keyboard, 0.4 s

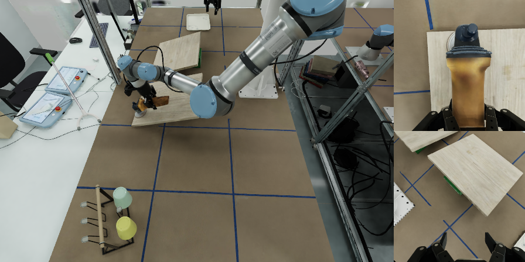R 98 707 1542, -5 98 -17, -67 9 74, 83. L -255 888 814, 31 95 -1, 9 -2 100, 55. Camera 1000, -1 82 57, 100 1 0

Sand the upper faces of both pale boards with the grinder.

L> a2 f1 s23 x40
